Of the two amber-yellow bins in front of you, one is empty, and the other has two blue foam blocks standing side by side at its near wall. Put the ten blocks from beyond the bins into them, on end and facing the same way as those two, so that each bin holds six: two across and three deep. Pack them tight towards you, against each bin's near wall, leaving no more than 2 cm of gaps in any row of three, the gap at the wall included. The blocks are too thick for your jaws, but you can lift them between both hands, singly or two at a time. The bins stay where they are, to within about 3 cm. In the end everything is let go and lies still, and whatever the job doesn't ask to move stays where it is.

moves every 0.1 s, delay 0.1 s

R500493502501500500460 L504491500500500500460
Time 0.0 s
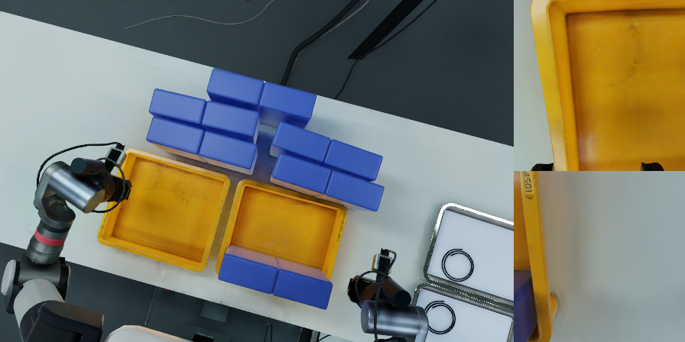C586 R569773188503600506596499473045e555728124 L396780254505600504595496469045e364735197

R501486504501500501460 L508482501500500500460
R504476507502499501468e522478500 L513468504501501500470e478468526
R504469510503499501488e524474501 L517459504500501499490e478460533
R506466513505499501500 L522456505
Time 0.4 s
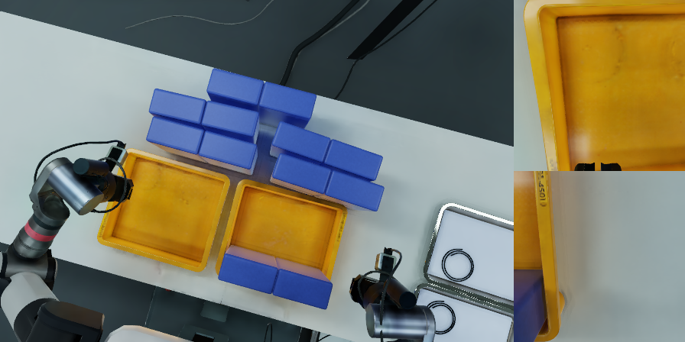C586 R569766190500600509596502474000e561723124 L401771254507600503595495470000e359728204

R506466516506498502500 L529456506501501499500
R507471522508498504500e518480508 L540462507501501498500e509468542
R508476527509498505500e517478506 L547468508501501498500e519472543
R510485529510498505500 L556480508500502497500
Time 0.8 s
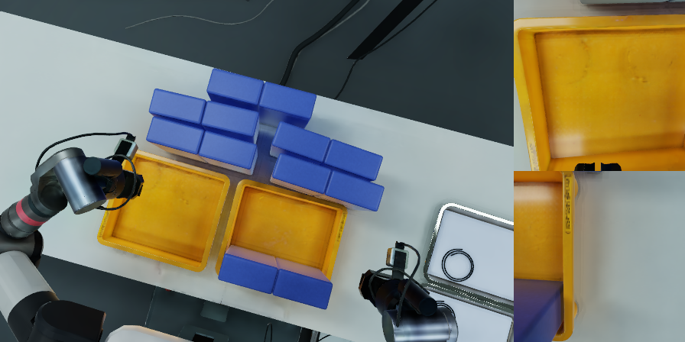C586 R570753198495598518597510477000e568716128 L415755256509600503595492470000e360715220

R510492533511498506500 L562489510500501497500
R509497535511498507500e508492508 L567496508500501496500e547497532
R508499535512497507500e508490507 L567497508500501496500e547493528
R510500532511497506500 L566498508500501496500
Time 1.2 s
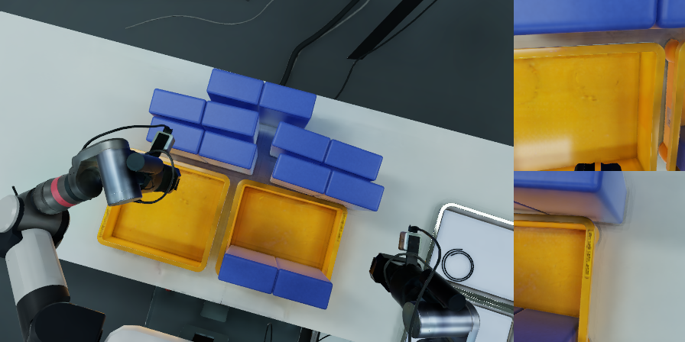C586 R574750212485593534596522484000e571713132 L440751260514599502595488470000e377712234

R509500534511497507500 L567499508500501496500
R508499536512497508500 L567499507499501496500
R508499536512498508500 L567499507499501496500e551484514
R508499535512498507500 L567498508500501496500e550479511
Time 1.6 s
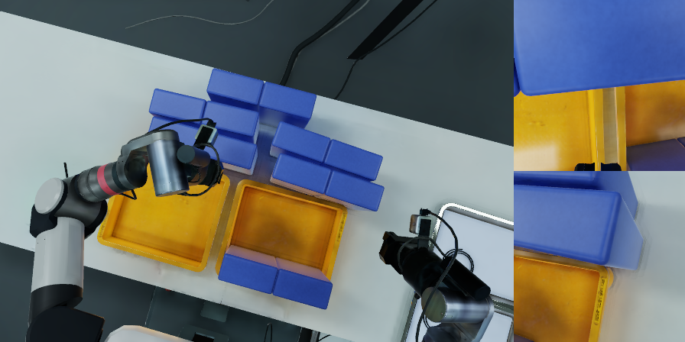C586 R577750226474584547594534493000e572715138 L467751263520598501593482469000e398711241

R508499535512497507500 L565498509500500497500
R508500531510498507500 L560498506500501497500
R507499528509499506500 L553499504500501497500
R504499521507499504500 L538499504
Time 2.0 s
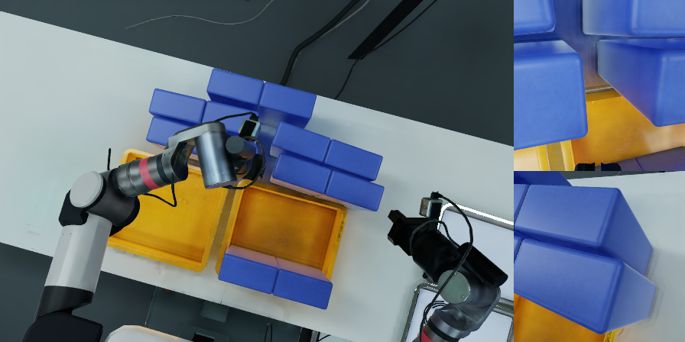C586 R580750239464573558590543502000e571718147 L492751267524597501592477469000e418705243

R502500514505499503500 L526499502
R501500507 L512499502
R500500502 L504500500e501494501
Le497496502
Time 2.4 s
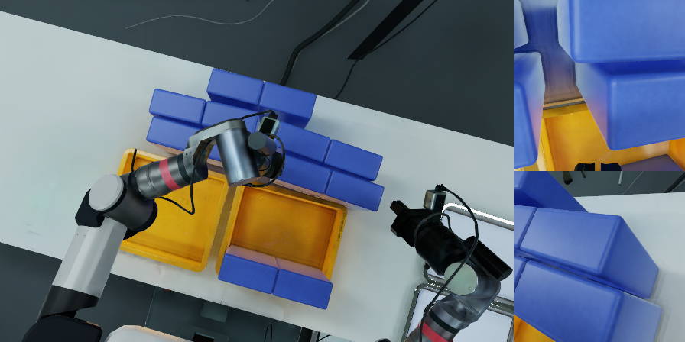C586 R581750244461568562589546506000e571719152 L501751268526597500592476469000e427702242

L498499502
hold
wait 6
R501510502 L501508502
R501521503 L502516505
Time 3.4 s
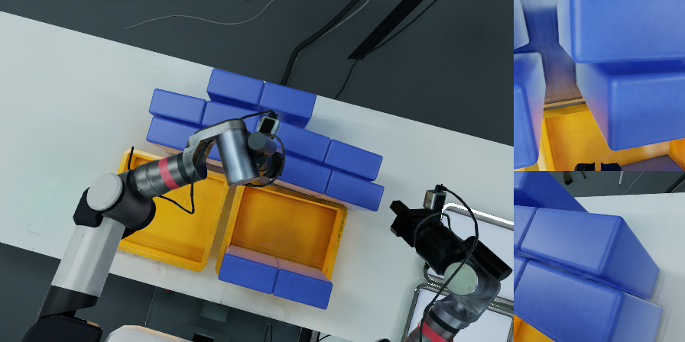C586 R581750245461568562589546506000e570720152 L501751268526597501592476469000e427701242

R500532503 L501527505
R500536503 L501531503499501500500
R499539502 L500535501
R500539501 L500536499
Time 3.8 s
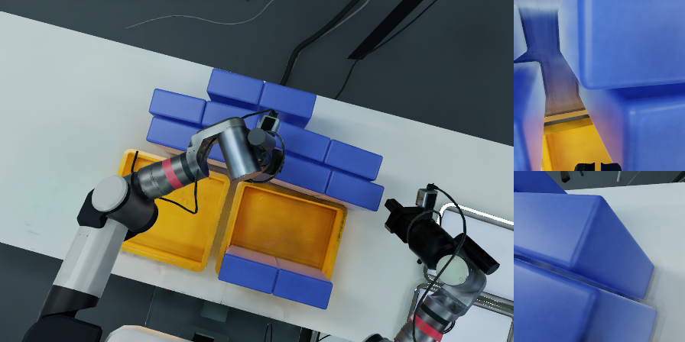C586 R581763246461568562589546506000e568723154 L501761271526597501592475468000e428704241

R495529501 L504528496
R491519502 L508518494
R488508503 L513508493
R485503503 L514502493
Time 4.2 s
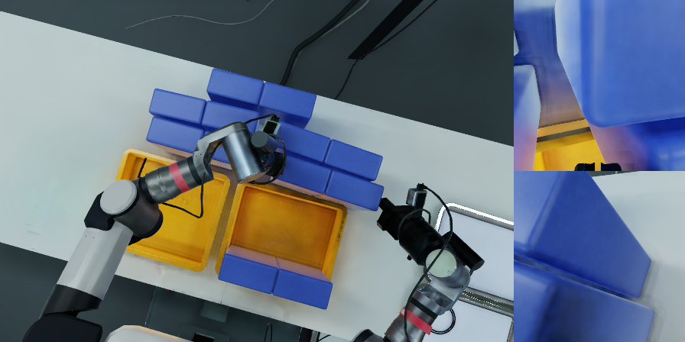C586 R580773246462568563589545505000e565727155 L503770270526597500592476469000e430707239

R487492501 L510490494
R489482500 L508479492
R491464500 L510461492500502497500
R492451500 L511448492500502497500
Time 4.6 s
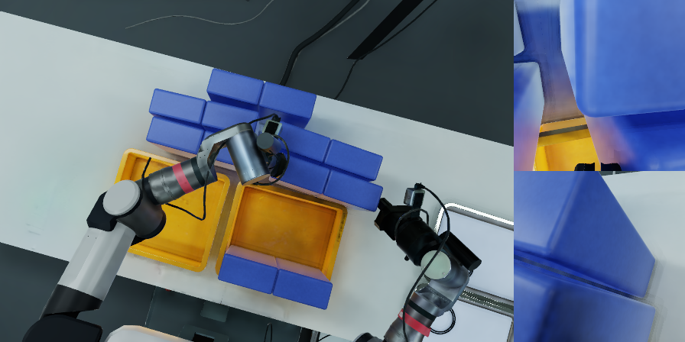C586 R578768246463569562589545504000e565726153 L503766270522597501593479470000e431705239

R487454493 L505450485500502496500
R482462487 L500458478499501496500
R471479473 L488477463499501497500
R463490464501497501500 L479489453499501497500
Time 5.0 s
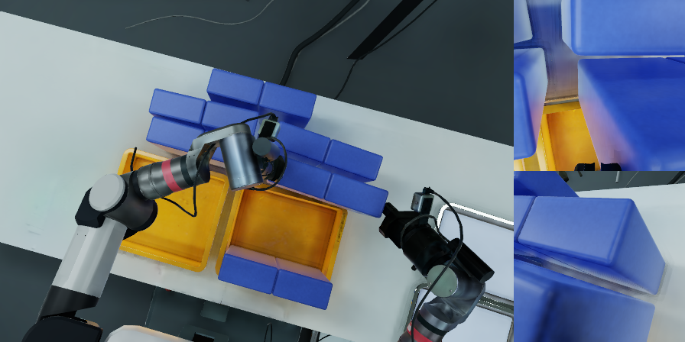C586 R575752242463569563590544503000e567723146 L500750265523597502593479471000e426701242

R455499456500496502500 L472497444499502497500e459511507
R453498454500496502500e472514456 L470498443499501497500e459505505
R455499456500497502500e469512460 L472499446499502497500
R458499460501497502500 L475498449499502497500
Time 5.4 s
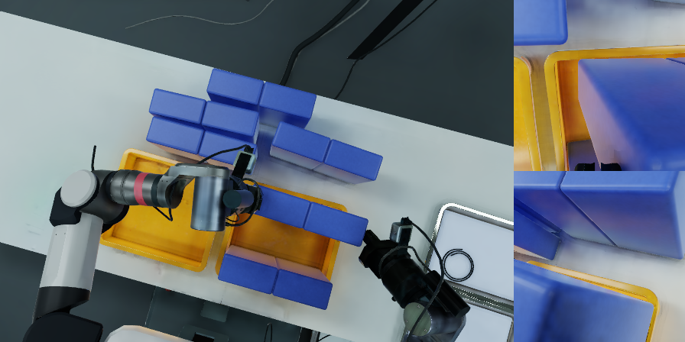C586 R561752224463569562590544505000e559727129 L486749245522597503594479473000e410705245

R467498470501497502500 L484498461499502496500
R474498480500497502500 L491498473499502496500e486490504
R483497492501497502500 L500497486499501497500e493487505
R488497498501497503500 L506495494500501497500
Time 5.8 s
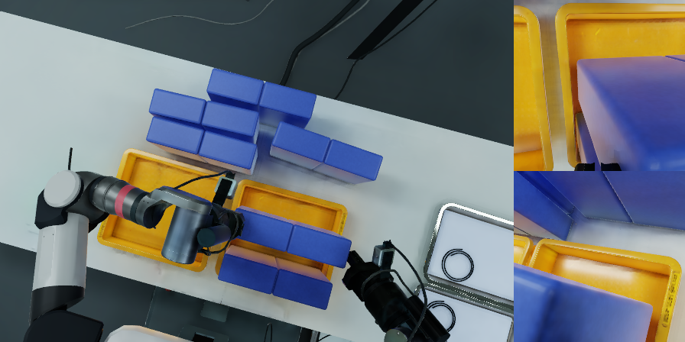C586 R553752212462569561590544506000e551728118 L477749232523597502594479473000e402705245

R491497501501498502500 L509496496499501497500
R491497501500498502500 L509497496499501497500
R491497501500498502500 L509496496500501497500
R491498501501497502500 L509496496500501497500
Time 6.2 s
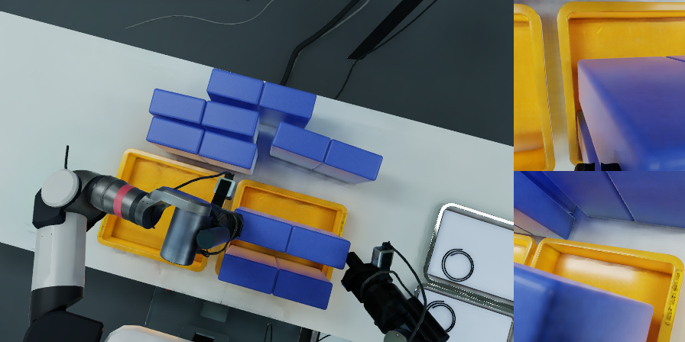C586 R553752212462569561590544506000e551728117 L477749232522597502594479473000e402704245

R491498501501497502500 L509496495499502497500
R491498501501498502500 L508497495499502496500
R491498501 L509497495499501496500
R491497501 L509496496500501496500
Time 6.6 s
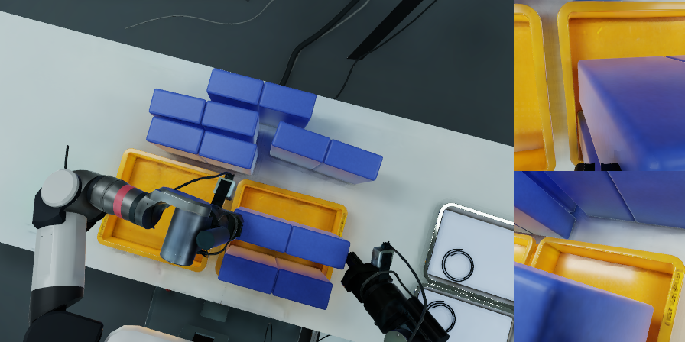C586 R552752212462569561590544506000e551728117 L476749232522597502594479473000e402704245

R491497501 L509496496500501497500
R491498501500498502500 L509496496499501497500
R491498501500498502500 L509496496499501497500
R492498501501497502500 L509496496499501496500
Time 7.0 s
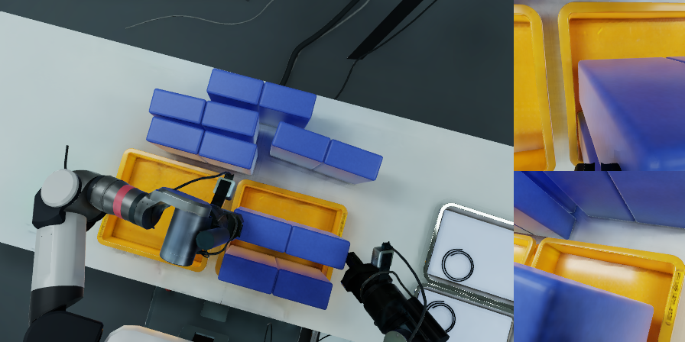C586 R552752212462569561589544506000e550728117 L476749232522597502594479473000e402704245

R492498501501497502500 L509496496499501496500
R492498501 L509496496499501496500
R491497501 L509496496500501497500
R491497501 L509496497500501497500
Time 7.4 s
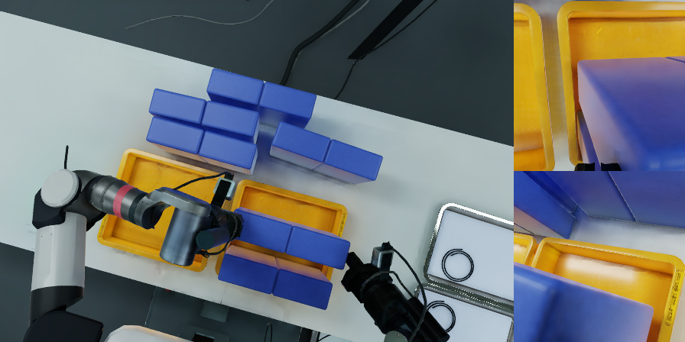C586 R552752212461569561589544506000e550728117 L476749232523597502594479473000e402704245

R490505497 L508504492500502497500
R489513494 L507512487499502497500
R488525488 L505523480498502497500
R488532484 L504529476499501496500e497513495
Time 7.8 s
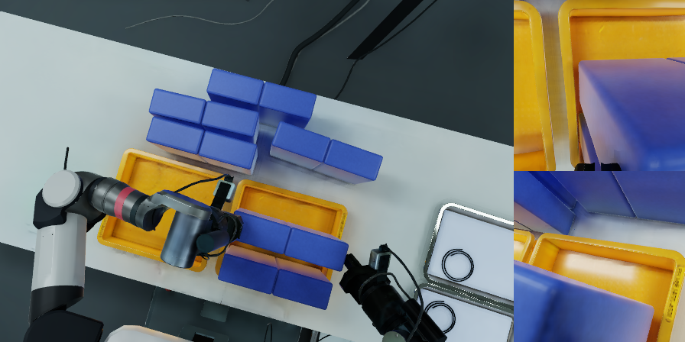C586 R552756210461569562590544507000e547729115 L476753230522597503594479473000e401706244

R487533483 L504530475499501497500e497513494
R486530485 L503528478499502497500
R487521487 L504520480499502497500
R487514488 L505512480498501497500
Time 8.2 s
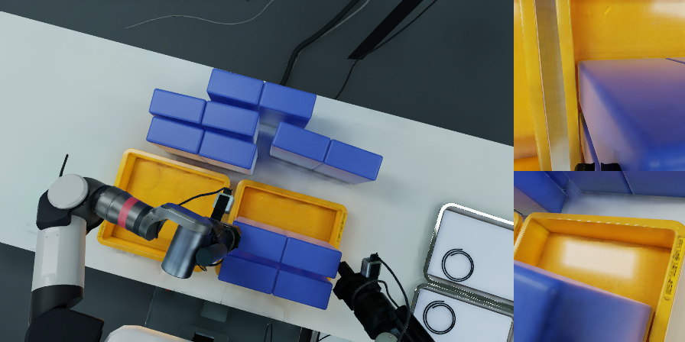C586 R550769203461569561590544507000e539731111 L474766223523597503594479473000e399711242

R489508492 L507506484498501497500
R490507495 L507504487499502497500
R494504497 L505501492499502496500
R498503498 L502500495499501496500
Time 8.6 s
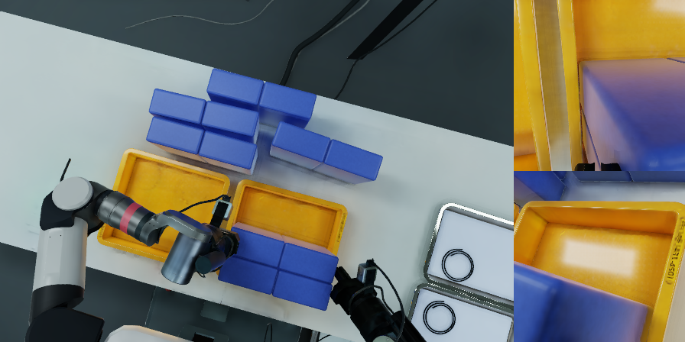C586 R549772200461569561589544507000e535731109 L473770220522597503594479473000e399714240

R504502497 L496499499499501497500
R509501496 L491499501
R507500497 L493499502
R503500499 L498500500
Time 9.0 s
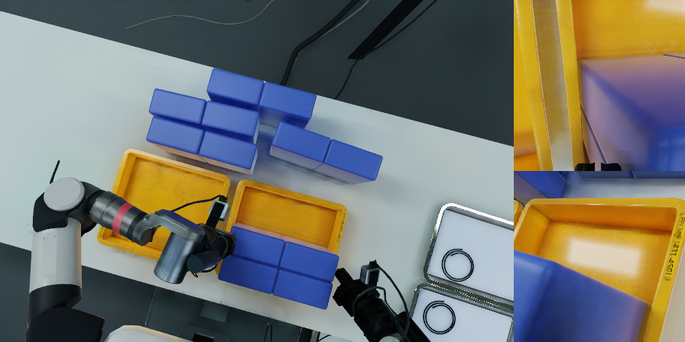C586 R551773198459568561588546509000e537731109 L471770219526597501593476472000e395714240

hold
hold
R503492506 L502494506
R505485513 L504488513
R508472525 L508478526
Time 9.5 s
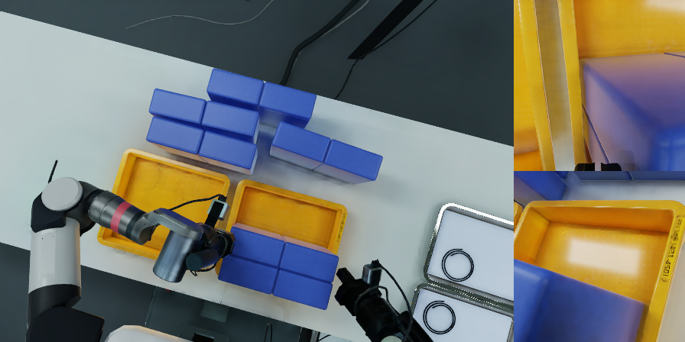C586 R552771200459568561588547508000e539730110 L471768220526597501593476471000e395713241

R509463532 L511472533
R513461540499500498500 L515470543502499500500
R516464543498501497500 L516472547503499500500
R521477549495502496500 L522481554505500500500
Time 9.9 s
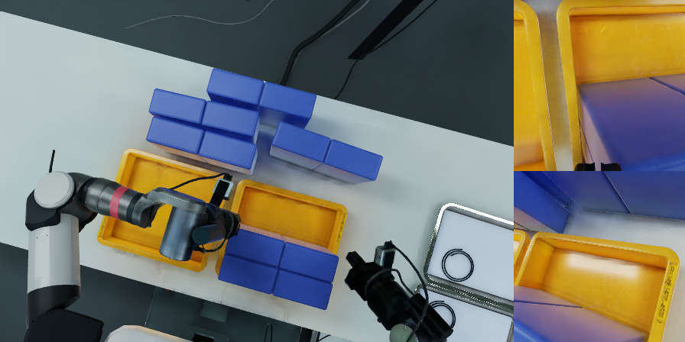C586 R556757214460569560588546506000e552729120 L476758235525597502593476471000e397705244

R525490553492503496500 L527490558507500500500
R527497555491504495500 L530496559509500500500
R528500556490505494500 L531499560510501501500
R528501557490505494500 L531501560509501501500e538499497
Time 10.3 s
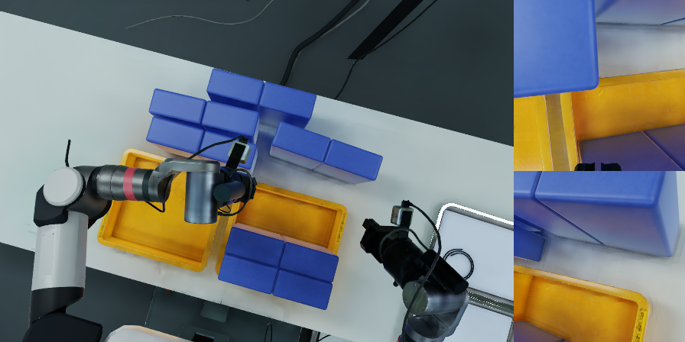C586 R566754235468578554591541496000e567723142 L486754259525596512593480468000e407700246

R528500557490505495500 L531501561509500501500e542499494
R526499551491505495500 L529501554507500501500
R523498546492505495500 L526499549507500501500
R516499533494504497500 L519499535506500500500
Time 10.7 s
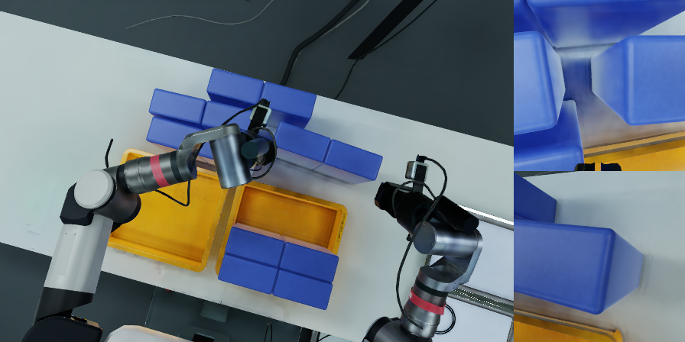C586 R577755257478587544593532483000e571714168 L497754284523594523593486465000e422698245

R510498523496502498500 L513500522504500500500
R505500511 L506501510
R501499504 L502500503
hold
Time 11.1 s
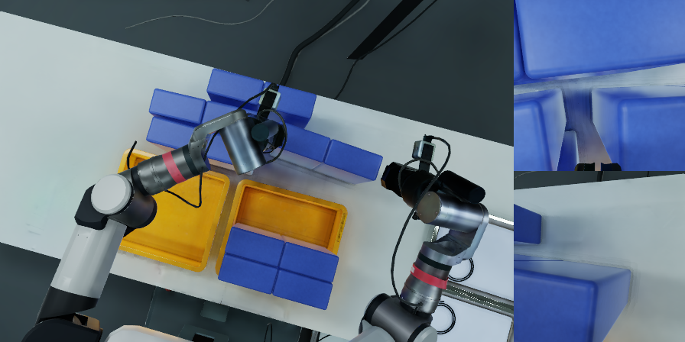C586 R581754265481589541594529480000e569709180 L501754292523593528593488464000e430696243

hold
L501501499
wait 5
R500510499 L500508499
R500519497 L500516498
R500531497 L499527498
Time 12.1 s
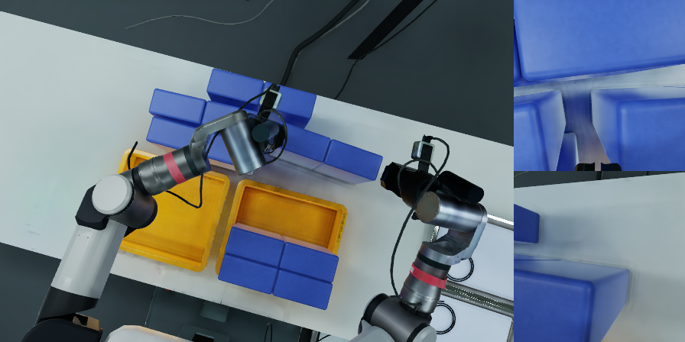C586 R581756265482589541594529480000e569710180 L502756292523593528592488464000e430697242

R501536499 L499532499
R499535499 L499531498
R498530500 L500527498
R492518502 L506516496
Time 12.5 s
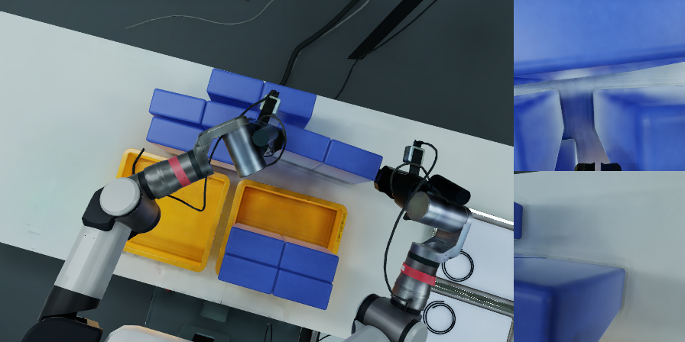C586 R581770264482589541594529480000e567715179 L502767292523593528592488464000e432701240

R487508504 L511508494
R487499505 L514500494
R487497505 L513497494
R488487503 L512485493
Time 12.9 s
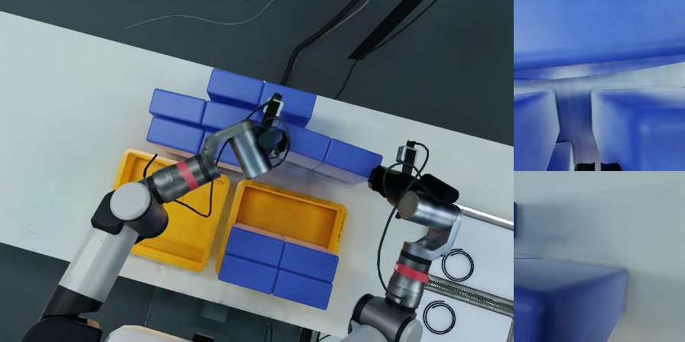C586 R579773265483590540594527478000e565717179 L503771291521593529593490465000e436702238

R489476503 L511474492
R491459504502499502500 L512458492500502497500
R491449504502499502500 L511449492499502497500
R488453497503498502500 L508452484499502496500
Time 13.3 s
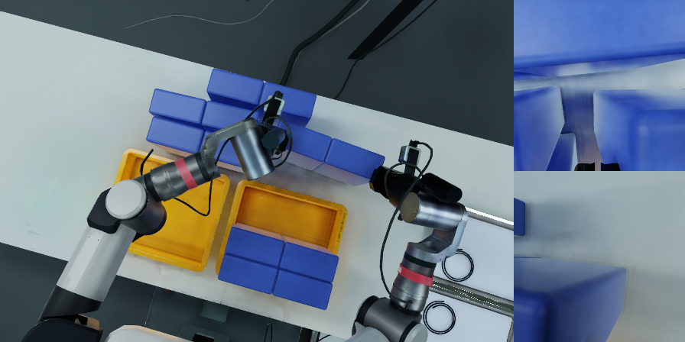C586 R578763263484591538594527477000e568715177 L503761290519594529593492466000e434698240

R485462488503498502500 L505460476500502496500
R479479471502498502500 L499477459499502497500
R474489460502498502500 L494489448499502497500
R469497454501497502500 L487496441499503497500
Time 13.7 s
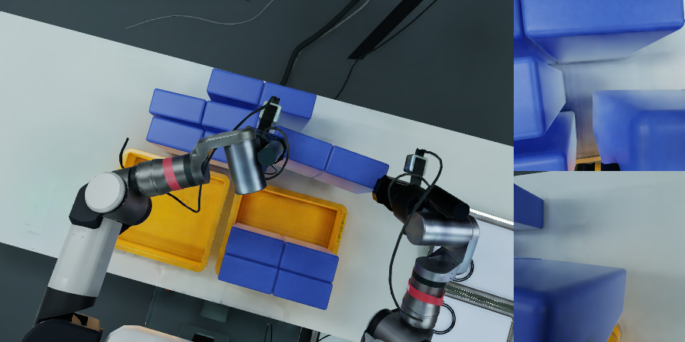C586 R575751254484590540594527477000e572713168 L500749280519594529594491467000e426695244

R466497454502496502500 L483498440499502497500
R464498455502495502500 L480498440499501497500
R462499456501495503500 L477498440499500498500
R464498461501496503500e495500459 L479498446
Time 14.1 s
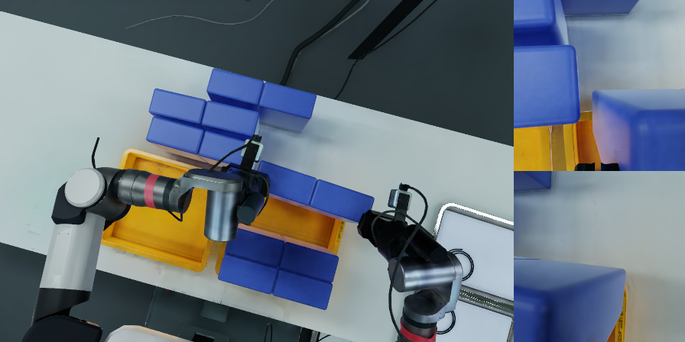C586 R565751234483591539594526480000e572717149 L489749258519594530595491469000e415699246

R467498465502496502500e495497462 L482498452500501497500
R474497476502496502500 L489498465500501497500
R479498484502497503500 L494498475499501497500e496486504
R485497494502497503500 L501497487499501497500e498483505
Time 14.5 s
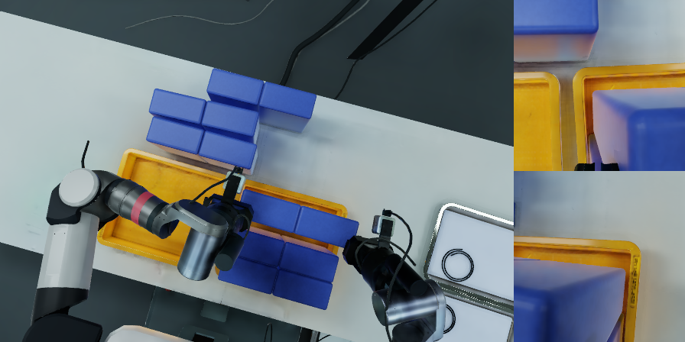C586 R557752221482591539595526482000e570717136 L481749242518594530595491471000e411702246

R489497499501498503500 L506495495501502497500
R491497502501498502500 L507496497500501497500
R491497503502498502500 L508496496500502497500
R491497503502498502500 L508496496499502497500
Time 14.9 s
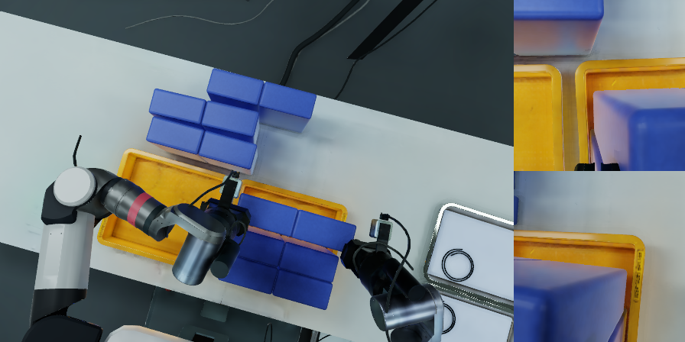C586 R556752219481590538595527483000e570717134 L479749240518594530595491471000e410698247

R491497502502499502500 L508496496499502497500
R491497502501499502500 L508496497499501497500
R492497503502498502500 L508495497500501497500
R492497503502498502500 L508495497500501497500
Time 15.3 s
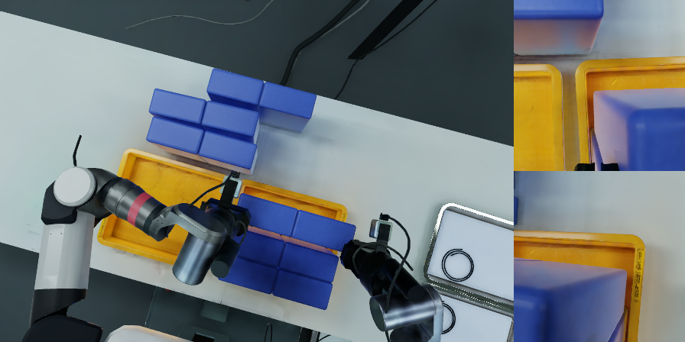C586 R556752219482590538595527483000e570717134 L479749240517594530595492471000e410698247

R492497503501499502500 L508496496500501497500
R492497503501499503500 L508496496499501497500
R492497503502498502500 L508496496499502497500
R491498502502498502500 L508496496500502497500
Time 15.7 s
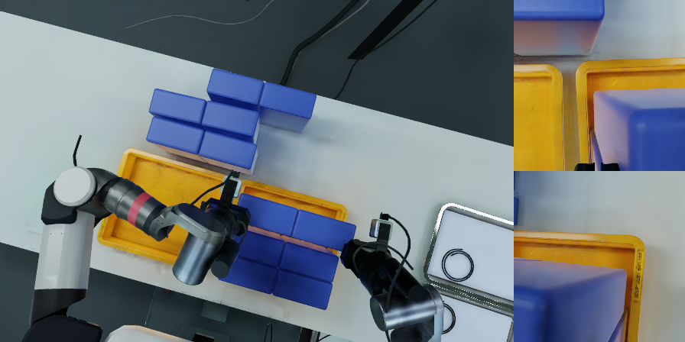C586 R556752219481590538595527483000e570717134 L479749240517594530595492471000e410698247

R491497502502498502500 L508496496500501496500
R492497503502498502500 L508496496499501496500
R491497503502498502500 L507496497499501497500
R491497503501499502500 L507496497499501497500
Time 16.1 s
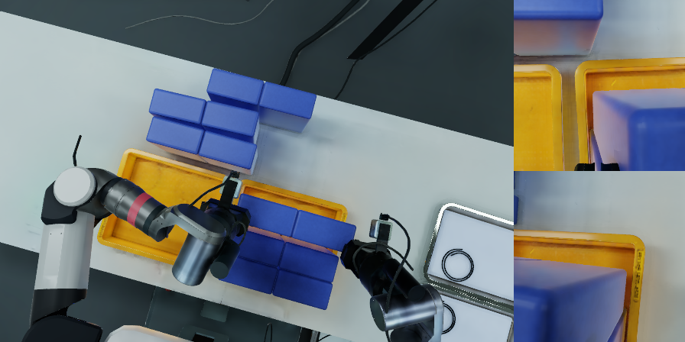C586 R556752219481590538595527483000e570717134 L479749240518594530595491471000e410698247

R491497503501499502500 L508496497500502497500
R491497503502498502500 L508496497500502497500
R491497503502498502500 L508496497500501497500
R492497503502498502500 L508496497499501497500
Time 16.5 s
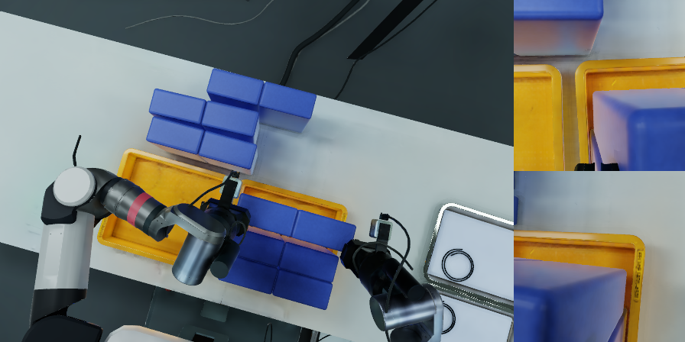C586 R556752219482590538595527483000e570717134 L479749240518594530595491471000e410698247

R492497503502498502500 L508496497499501497500
R492497503502498502500 L508496496500502497500
R492497503502499502500 L508496496500502497500
R491497503501499502500 L508496496500501497500
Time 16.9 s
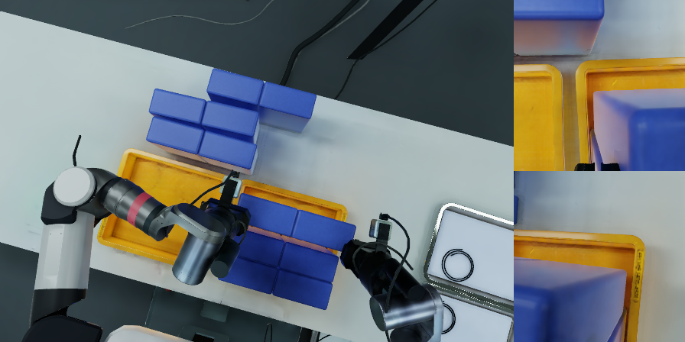C586 R556752219482590538595527483000e569717134 L479749240518594530595491471000e410698247

R491507502502499502500 L508506495499501497500
R491518501502498502500 L507517494499502497500
R490532499501498503500 L506531492499502497500
R490540499501499503500 L506538492499501497500e498512497
